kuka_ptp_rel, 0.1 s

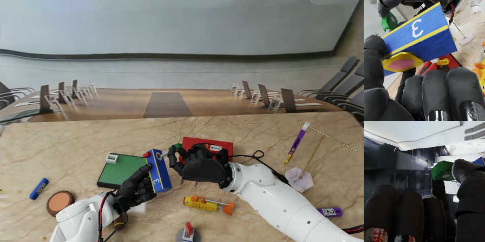R joints -64 -66 44 -69 -119 28 -71, 462 28 264, 63 75 -20, 38 -52 -76, 22, tips 10 -128 188, 11 -162 187, -3 -130 114, 11 -124 105, 25 -126 96. L joints 95 -79 -90 -91 -38 37 -33, 442 84 212, 36 -63 69, 39 -57 -72, 37, tips -21 131 204, -18 171 191, -25 138 99, -4 131 97, 12 130 94. Camera 33 23 810, 70 -2 -71, -5 -100 -2

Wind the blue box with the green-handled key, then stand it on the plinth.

R: PTP_REL {A1 -0.12, A2 -0.05, A3 -0.05, A4 -0.01, A5 -0.05, A6 0.17, A7 0.09}
R: GRIP(0.0)
L: GRIP(0.0)
